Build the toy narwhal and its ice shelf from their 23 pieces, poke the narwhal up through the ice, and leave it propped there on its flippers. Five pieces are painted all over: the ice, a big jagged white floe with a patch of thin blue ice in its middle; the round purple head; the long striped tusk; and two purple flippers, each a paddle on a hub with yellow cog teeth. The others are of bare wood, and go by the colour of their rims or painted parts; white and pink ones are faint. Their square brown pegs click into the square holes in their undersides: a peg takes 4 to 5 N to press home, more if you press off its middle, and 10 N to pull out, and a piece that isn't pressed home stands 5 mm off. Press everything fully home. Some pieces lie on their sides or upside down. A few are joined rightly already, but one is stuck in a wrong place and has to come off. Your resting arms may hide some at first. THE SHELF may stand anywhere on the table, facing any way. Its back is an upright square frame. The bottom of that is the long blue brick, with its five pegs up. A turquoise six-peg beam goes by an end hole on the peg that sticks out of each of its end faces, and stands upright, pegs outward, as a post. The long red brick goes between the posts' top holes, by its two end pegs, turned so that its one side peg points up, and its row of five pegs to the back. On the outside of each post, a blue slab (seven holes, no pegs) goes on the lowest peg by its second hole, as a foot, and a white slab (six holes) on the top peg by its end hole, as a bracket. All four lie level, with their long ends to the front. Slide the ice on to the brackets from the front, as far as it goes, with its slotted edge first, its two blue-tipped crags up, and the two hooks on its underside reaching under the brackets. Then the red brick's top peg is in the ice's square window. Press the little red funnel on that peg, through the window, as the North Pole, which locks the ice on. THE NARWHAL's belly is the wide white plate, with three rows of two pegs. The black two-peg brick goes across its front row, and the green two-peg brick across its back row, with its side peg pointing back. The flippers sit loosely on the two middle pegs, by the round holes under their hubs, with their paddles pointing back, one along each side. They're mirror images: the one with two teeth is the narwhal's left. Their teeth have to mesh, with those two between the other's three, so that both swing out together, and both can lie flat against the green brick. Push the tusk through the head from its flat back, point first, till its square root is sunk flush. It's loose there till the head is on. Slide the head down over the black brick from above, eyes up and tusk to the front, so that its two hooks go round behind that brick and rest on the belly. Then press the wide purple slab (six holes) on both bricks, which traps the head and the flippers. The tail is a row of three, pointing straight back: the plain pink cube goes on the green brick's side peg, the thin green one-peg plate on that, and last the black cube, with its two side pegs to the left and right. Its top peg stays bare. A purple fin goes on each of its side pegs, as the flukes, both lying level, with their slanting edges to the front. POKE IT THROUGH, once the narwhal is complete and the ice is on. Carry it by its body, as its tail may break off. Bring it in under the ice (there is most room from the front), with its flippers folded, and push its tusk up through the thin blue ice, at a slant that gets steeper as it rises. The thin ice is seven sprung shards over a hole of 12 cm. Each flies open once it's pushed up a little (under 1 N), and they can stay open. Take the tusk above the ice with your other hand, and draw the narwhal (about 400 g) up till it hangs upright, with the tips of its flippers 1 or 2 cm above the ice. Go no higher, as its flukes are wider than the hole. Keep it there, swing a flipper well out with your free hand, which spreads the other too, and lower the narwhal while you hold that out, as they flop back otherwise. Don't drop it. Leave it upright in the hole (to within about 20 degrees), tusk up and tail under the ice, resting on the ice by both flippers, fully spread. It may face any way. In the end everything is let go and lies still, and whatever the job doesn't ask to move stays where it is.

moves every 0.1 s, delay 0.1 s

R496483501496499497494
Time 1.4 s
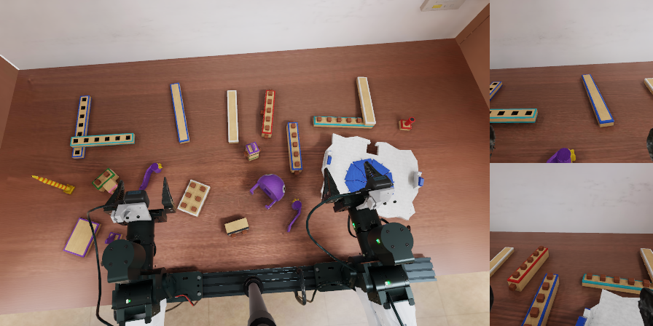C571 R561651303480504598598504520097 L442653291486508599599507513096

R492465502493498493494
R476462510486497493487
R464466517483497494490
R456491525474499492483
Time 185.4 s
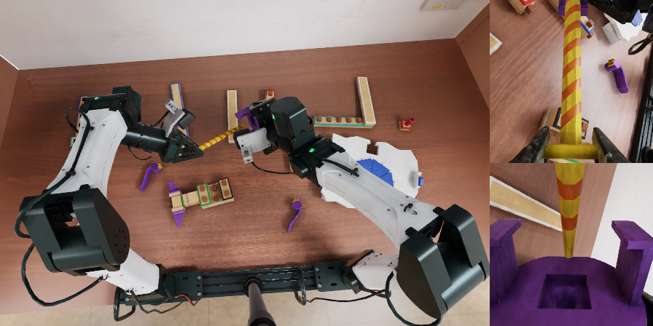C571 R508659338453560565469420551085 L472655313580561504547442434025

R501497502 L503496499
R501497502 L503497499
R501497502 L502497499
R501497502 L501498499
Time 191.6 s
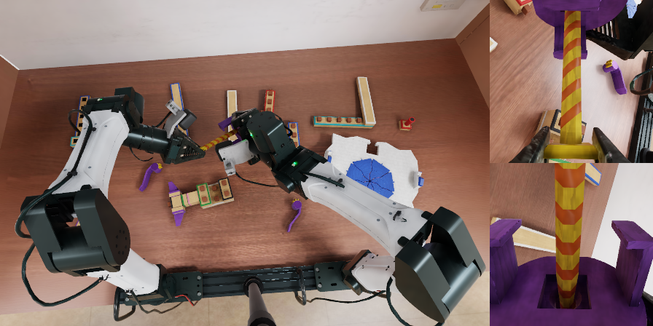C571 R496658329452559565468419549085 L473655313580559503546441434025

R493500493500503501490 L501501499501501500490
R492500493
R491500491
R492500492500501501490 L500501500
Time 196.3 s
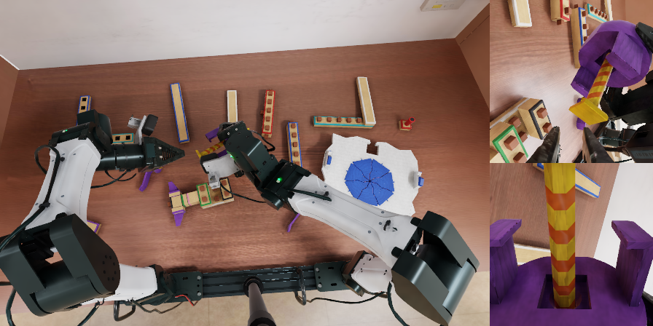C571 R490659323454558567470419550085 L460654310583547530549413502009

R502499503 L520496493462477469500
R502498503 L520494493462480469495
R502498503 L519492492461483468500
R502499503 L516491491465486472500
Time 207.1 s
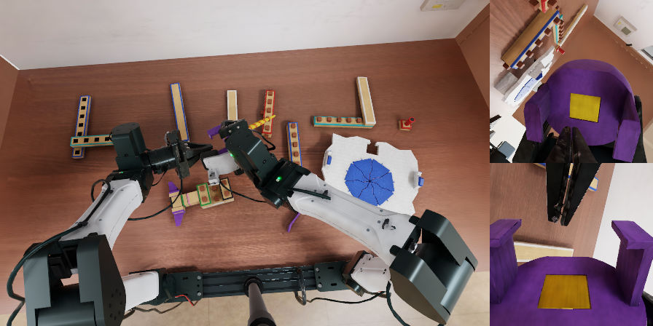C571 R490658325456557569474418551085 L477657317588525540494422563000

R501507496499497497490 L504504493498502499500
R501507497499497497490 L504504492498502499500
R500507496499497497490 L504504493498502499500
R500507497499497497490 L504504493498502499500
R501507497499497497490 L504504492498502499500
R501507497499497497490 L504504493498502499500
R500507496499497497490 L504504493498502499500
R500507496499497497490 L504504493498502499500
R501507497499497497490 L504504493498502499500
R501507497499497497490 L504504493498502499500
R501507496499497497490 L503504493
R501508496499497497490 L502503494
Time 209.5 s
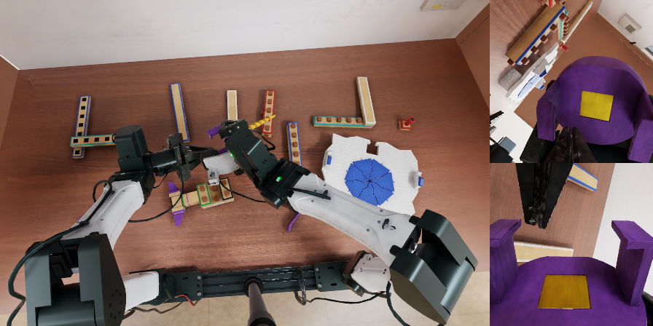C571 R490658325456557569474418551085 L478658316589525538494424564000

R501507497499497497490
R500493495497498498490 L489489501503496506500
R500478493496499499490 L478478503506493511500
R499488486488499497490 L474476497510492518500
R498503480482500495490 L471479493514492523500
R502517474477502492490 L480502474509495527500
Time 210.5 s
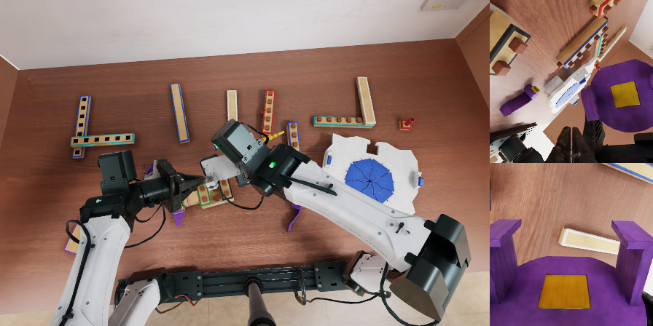C571 R496659312475586544465450579085 L473658292573556540516430570000

R503527473473507490490 L487525467499489530500
R501529473473507490490 L488527468498487530500
R499531472472507490490 L489528470497484529500
R494533476474507490490 L491527479497483528500
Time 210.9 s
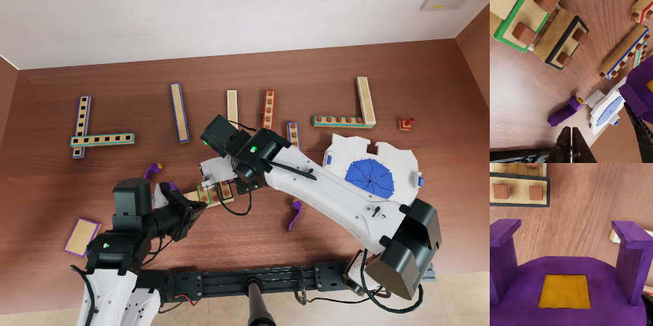C571 R499664304490597521467477592085 L477664277555573541535435568000

R491533480476506491490 L492526487498480526500
R490539482482504494490 L497514507501479521500
R493545482486502495490 L502500523505477516500
R497539483490500496490 L500495529506479512500
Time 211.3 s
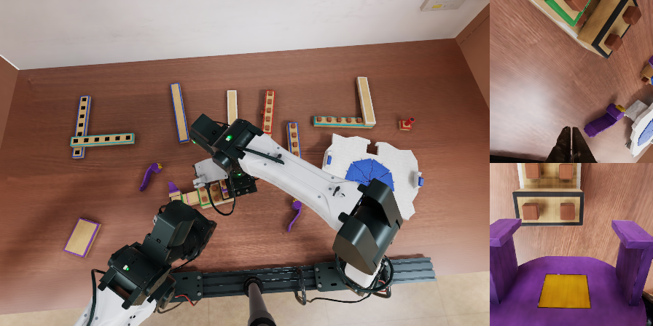C571 R495672301497600507472493596085 L482671271537584539545447572000

R501534484491499495490 L499490527507482508500
R507528487493499493490 L495496517505489506500
R509524491495499493490 L494504507502494505500
R511522493496499493490 L495504505502497504500
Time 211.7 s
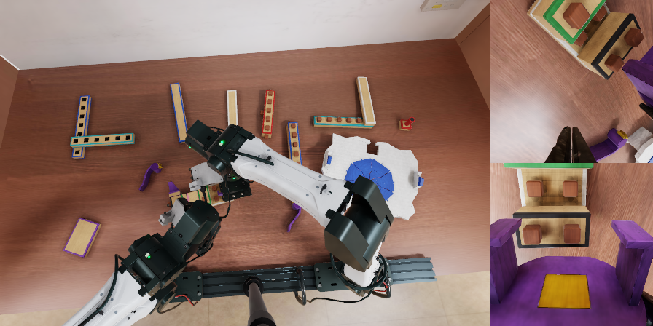C571 R493675300497600505473494596085 L483672274527587542543450575000

R511521493495499493490 L495504504501498503500
R512521492495499493490 L494503505502497503500
R511521492495498493490 L495502505502497503500
R511521492495498493490 L495501506502497502500
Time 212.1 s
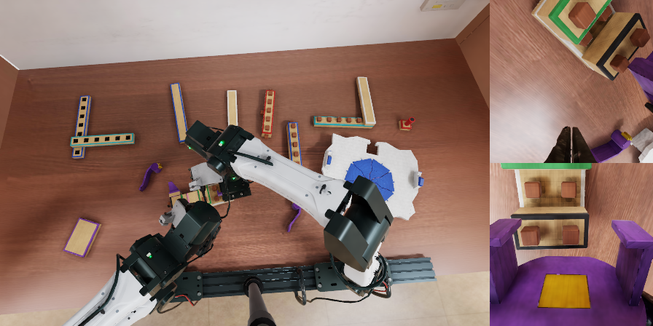C571 R493675300497600506473493596085 L482673274527587541544451575000

R511521492495498493490 L496500506502497502500
R511521491495498493490 L496500506502497502500
R511521491495498493490 L496500506502497502500
R509517493495499494490 L496500506502497502500
R507513494496499496490 L496500506502497502500
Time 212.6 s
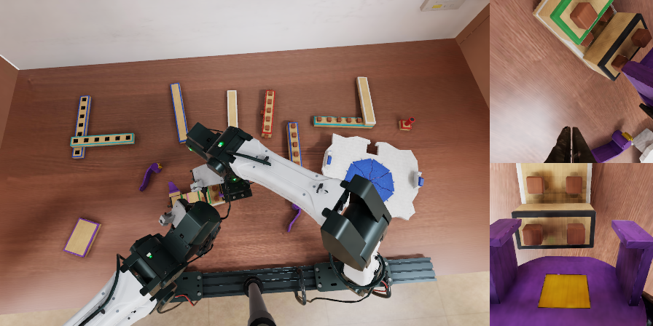C571 R494677300499600505473495596085 L482673274527587541544451575000

R507512494496498496490 L496500506502497502500
R507512494496498496490 L496500506502497502500
R507512494496499496490 L496500506502497502500
R507512494496499496490 L496500506502497502500
R507512494496499496490 L496500505502498502500
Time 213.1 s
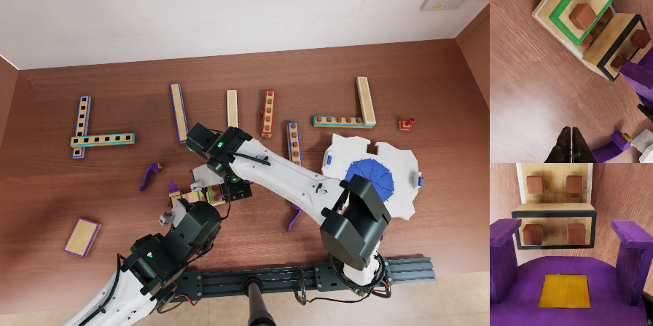C571 R494678300499600505473495596085 L482673274526587542544451575000

R507512494496499496490 L497500503
R507512494496498496490 L498500503
R507512494496499496490 L498500502
R507512494496499496490 L498500502
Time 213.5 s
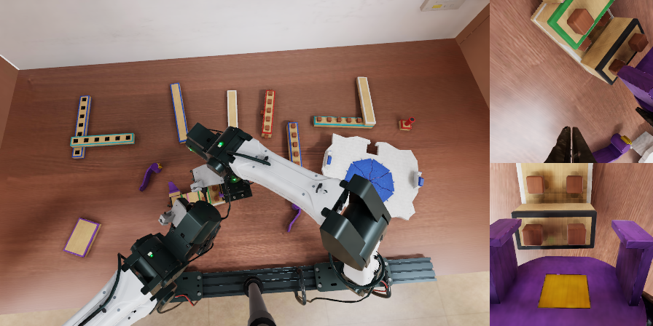C571 R494678300499600505473495596085 L482673274526587542544451575000

R507512494496499496490 L498500502
R507512494496498496490 L498500502
R507512494496498496490 L498500502
R506511494496499496490 L498500502
R506509495497499497490 L498500502
R505509495497499497490 L498500502
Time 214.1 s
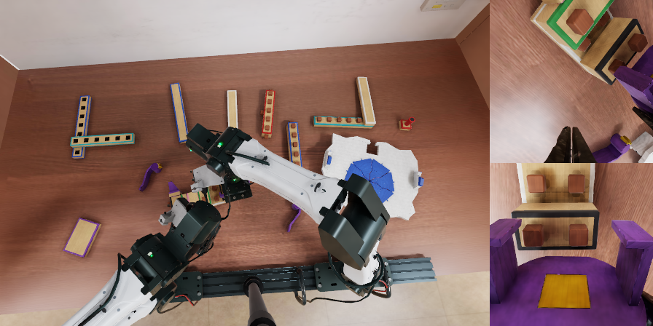C571 R494678300500600504473496596085 L482673274525587542544451575000

R506508495497499497490 L498500501
R506508495497499497490
R506508495497499497490
R506508495497499497490
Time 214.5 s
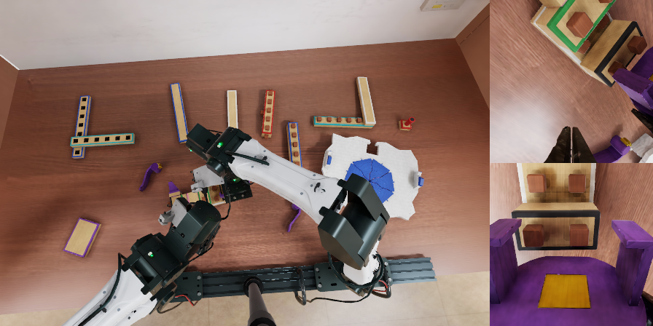C571 R494678300500600504473496596085 L482673275525587543544451575000

R506508495497499497490
R504507496498499498490
R502505497
R501502498
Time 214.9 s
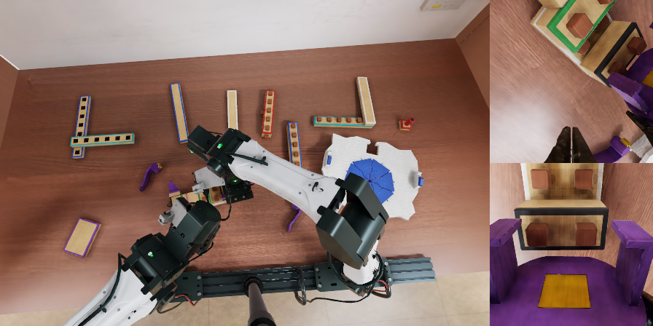C571 R496680299502600503473498596085 L482673275525587543544451575000

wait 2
R498503499
R496505498
R495507497
R495505498
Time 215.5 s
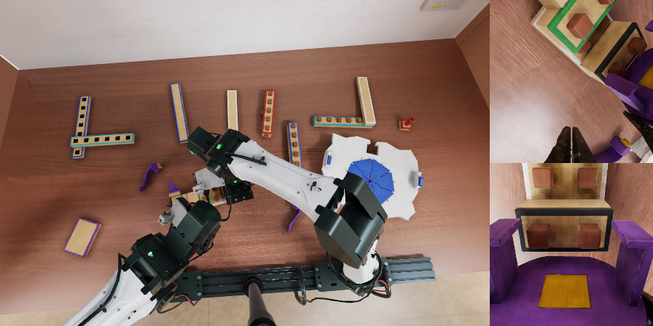C571 R495681298503600502472499596085 L482673275525587543544451575000

R496503499
R496501500
R497501500
R497501500
R497501500
R497501500
R497501500
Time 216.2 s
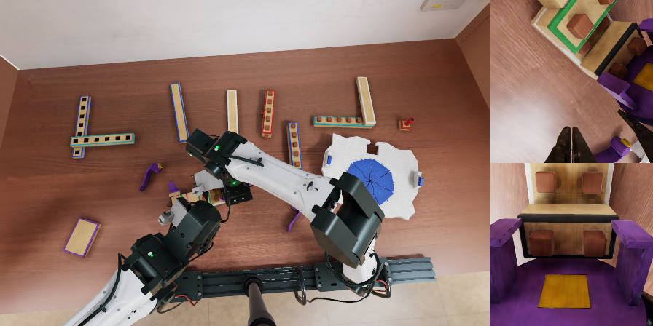C571 R495682298503600502472499596085 L482673275524587543543451575000

hold
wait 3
R499501500
R499503500
R499503500
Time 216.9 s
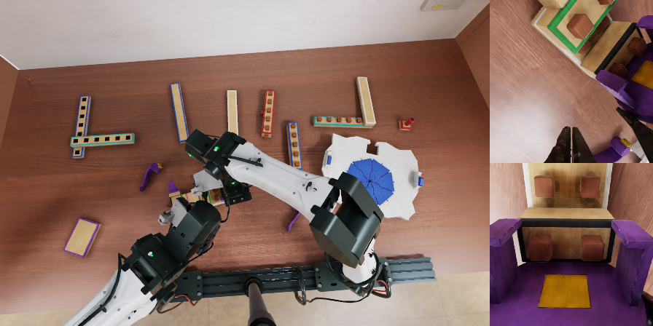C571 R494683298503600502471499596085 L482673275524587543543451575000

hold
hold
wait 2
R501502500
R501504500500500499490
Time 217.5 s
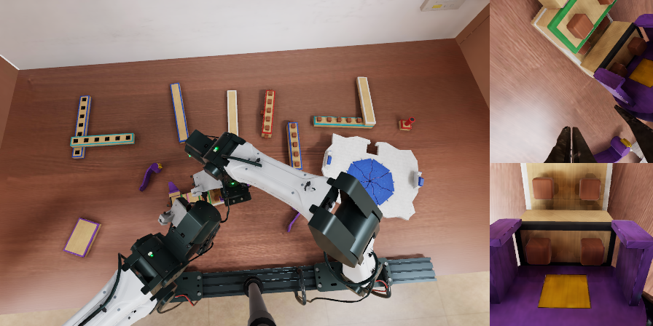C571 R494683298503600502471499596085 L482673275524587543543451575000

R501504500
R500503500
R500504500499500499490
R500506500
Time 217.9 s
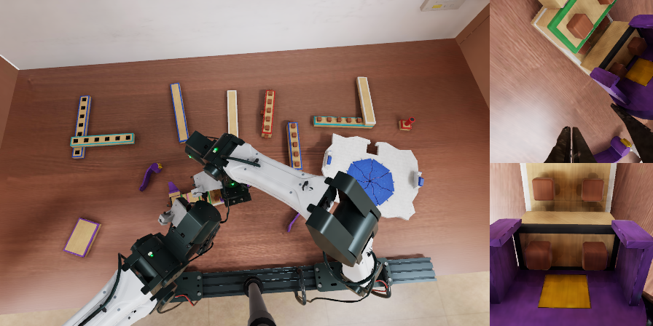C571 R494685298504600502471499596085 L482673275524587543543451575000

R499505500
R499502501
hold
hold
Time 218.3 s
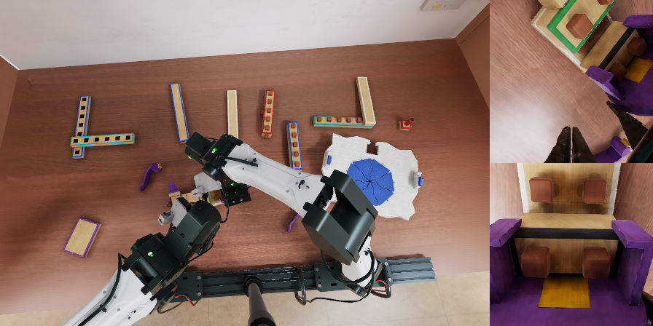C571 R494686298505600501471500596085 L482673275524587543543451575000

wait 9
R500495503500500504490
R500492505499499507490
R500497503499499507490
R502500501498499506490
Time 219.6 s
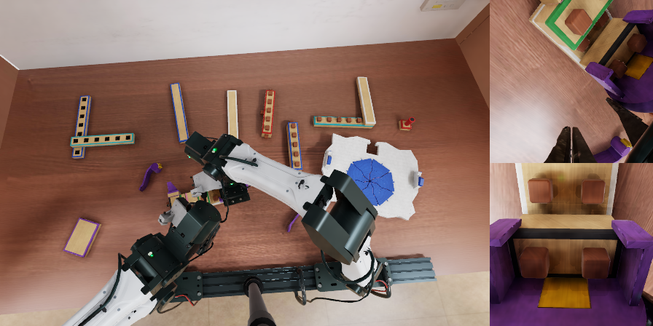C571 R493687298502600501471500596085 L482673275524587543543451575000

R503497500499499505490
R504497499500500503490
R504498498500500501490
R504499498500501499490
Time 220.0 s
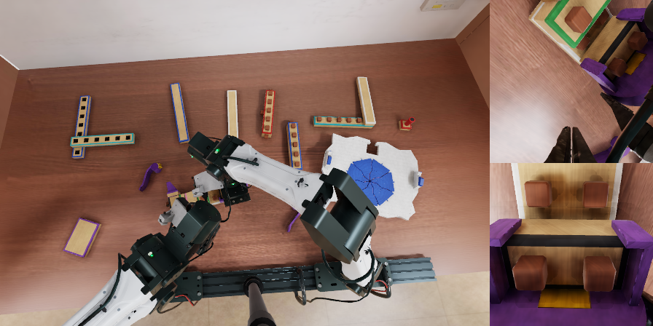C571 R493689298500600500471500596085 L482673275524587543543451575000

R504500498
R504501498501501498490
R505502498
R505502497
R505502497
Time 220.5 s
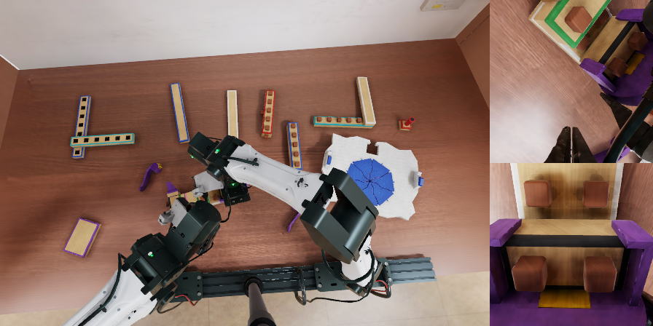C571 R493689298500600500471500596085 L482673275524587543543451575000

R505502497
R505502498
R505502498
R504501498
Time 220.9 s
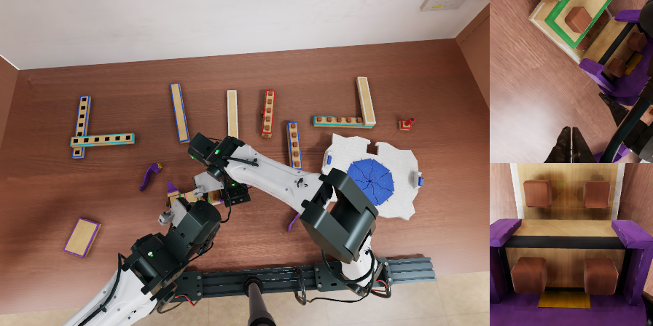C571 R493689298500600500471500596085 L482673275524587543543451575000

R504500498
R504501498
R504500498
R504500498
R504500498
R504500498
R504500498
R503500499
R502499499
R501498500
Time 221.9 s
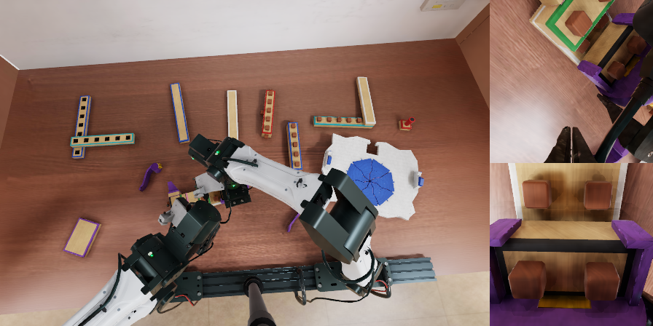C571 R494690298501600500472500596085 L482673275524587543543451575000

R501498500
R501498500
R501498500
R501498500
R501498500
R501498500
R501498500
R500498500
R500497501
R499497501
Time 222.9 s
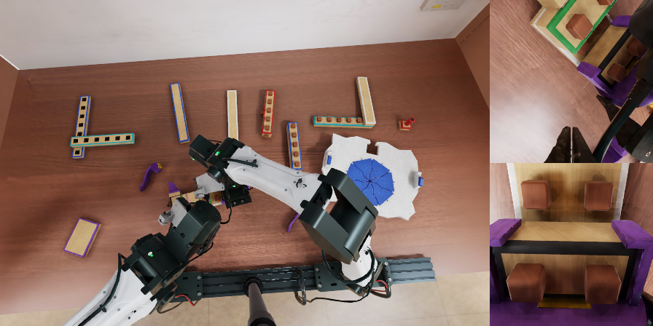C571 R494690298502600500472500596085 L482673275524587543543451575000

R499497501
R499500501
R499503500
R500506500
R499505500
R499504500
R499504500
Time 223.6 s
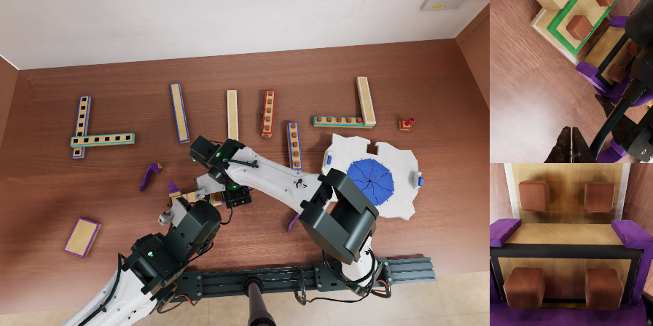C571 R495691298502600501472500596085 L482673275524587543543451575000

R499504500
R499504500
R499503500
R500503500
R499503500
R499503500
R499503500
R499503500
R499503500
R499503500
R500503500
R500503500500500500514
R500503500500500500512
R500503500500500500511
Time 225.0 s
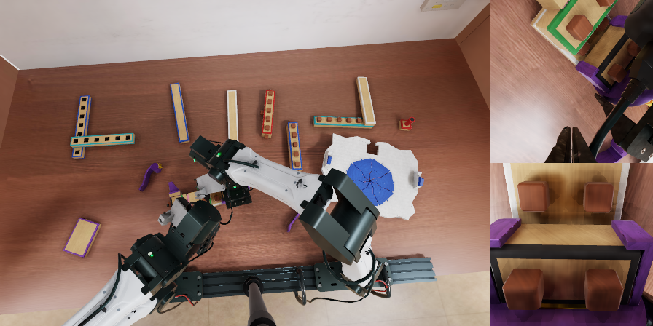C571 R494692298501600502472499596095 L482673275524587543543451575000

hold
hold
hold
R496472502501500502500
R492444505503500505500
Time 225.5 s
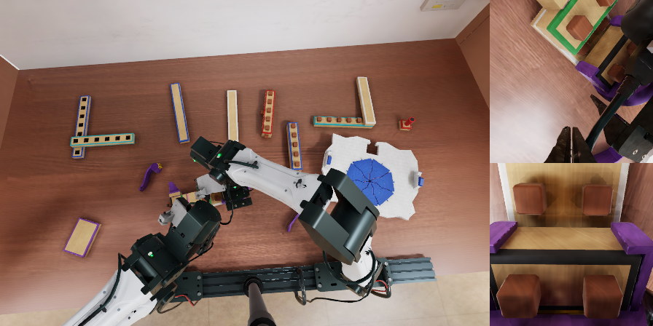C571 R495692297502600501472500596096 L482673275524587543543451575000

R489431507505500507500
R487427508507500509500
R507449509506508507500
R525471512504515506500
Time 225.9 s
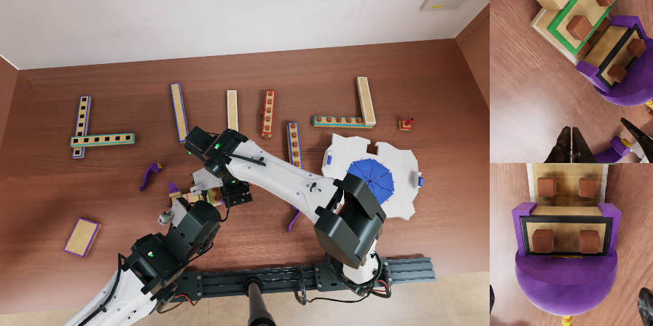C571 R494676298500600503472497596096 L482673275524587543543451575000

R544478511504524506500 L509491507504505502514
R555476514505530507500 L518482513508510504506
R561467514507536510500 L530483512510519507505
R564462514508540511500 L539486510510528510500
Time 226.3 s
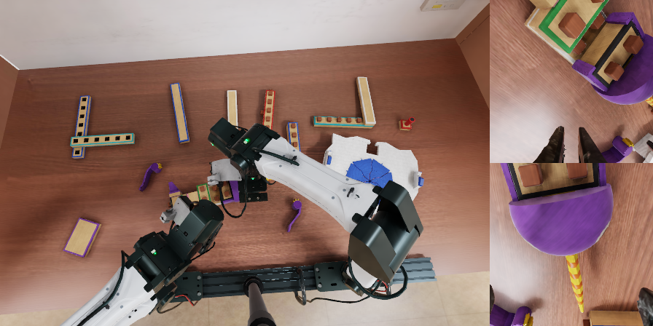C571 R510672301497600506498494600096 L485672276525586544551450570004

R567463509505542511500 L545493505509535514509
R566466504503542512500 L549496503509540516507
R566468504503542512500 L554496500508545515510
R566468504504542512500 L556496497507548514507
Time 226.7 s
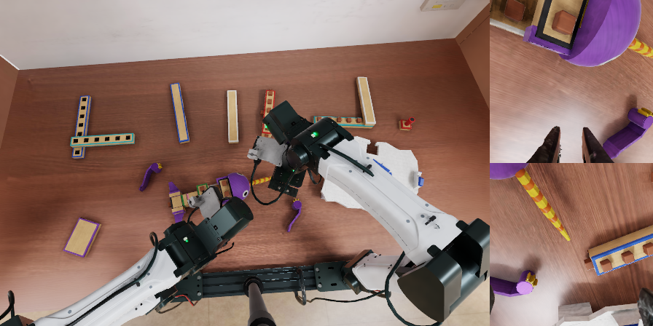C571 R533662305492598515542489590096 L499674277525589537580459543016

R564460511508541513500 L556497495507549515510
R562453515511541514500 L554499493506550516507
R557456513510537512500 L553500493507549516510
R553460511509534511500 L553499494507549516507
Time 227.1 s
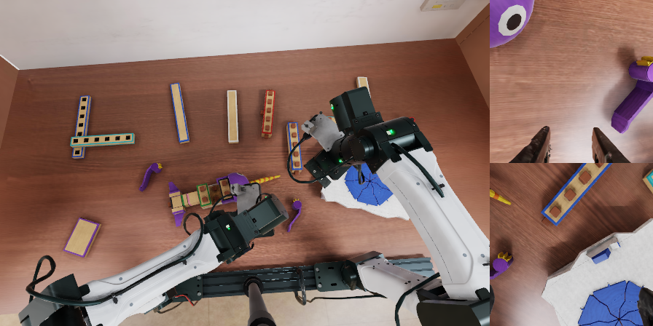C571 R555652310492596527578489562096 L515676276524593529597476499029

R543465509508528510500 L551498495507546514500
R536469506508524509500 L548498496506544512500
R524473504507517507500 L539497499507537511500
R516475502507512506500 L533497502508531510500
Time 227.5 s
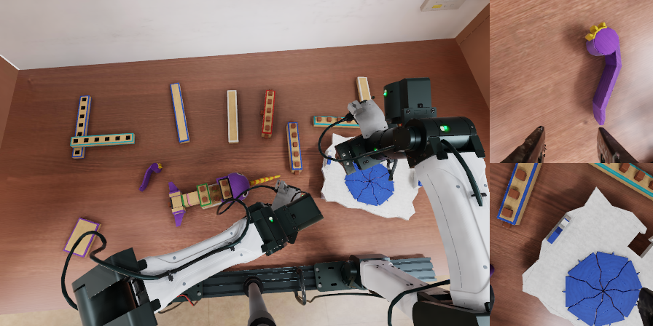C571 R569647312494594532592492538096 L528677275519595524590492458032

R507490501503506503500 L525497502507523507500
R503505501498503500500 L520497502506518505500
R501505500 L510503497502512504500
R501504500 L505509492499508503500
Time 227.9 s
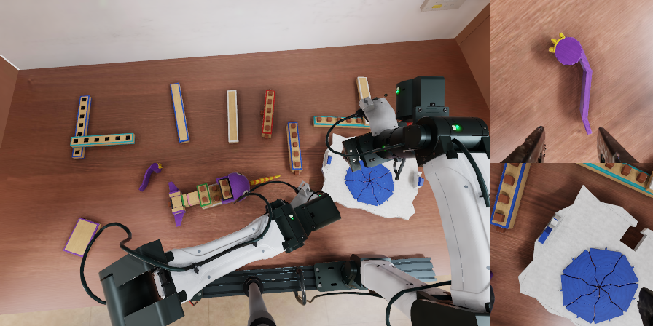C571 R570648313495595531594494534096 L533678275517596524581500441032

L504508492498505501500
R501497500 L503508492498504501500
R501497500 L503508492497503501500
R501497500 L504507493498503500500
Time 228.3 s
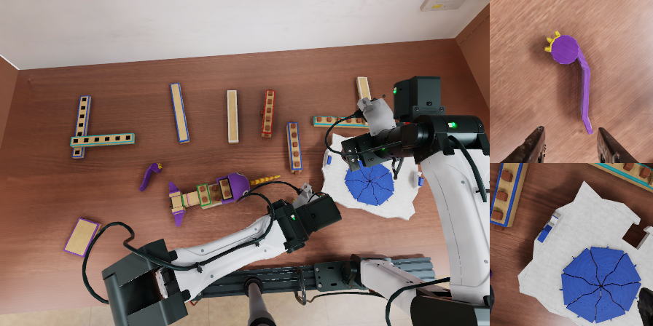C571 R570648313495595531594494534096 L533678275517596523580501440032

R501497500 L504506493498503500500
R501497500 L504506493498503500500
R501497500 L504505493498503500500
R501497500 L504505494498503500500
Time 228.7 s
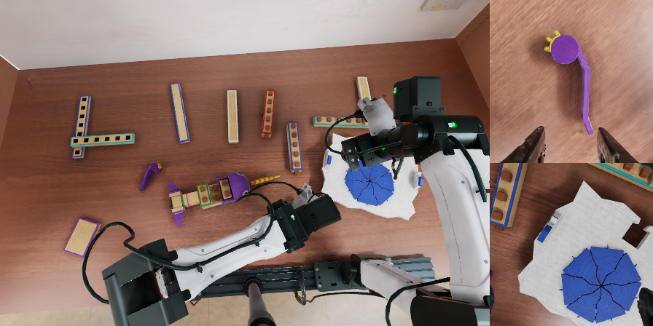C571 R570648313495595531594494534096 L533679275517596523579501439032

R501498500 L504505494498503500500
R501498500 L504505494498502500500
R501498500 L504505494
R501498500 L504505494
R500498500 L504505494
R500498500 L504505494
R501498500 L503505494
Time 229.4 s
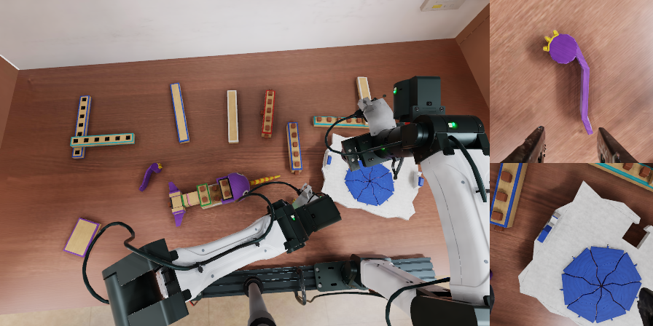C571 R570648313495595531594494533096 L533679274517596523579501439032

R501498500 L502503496
R501498500 L501502498
R500498500
R500498500
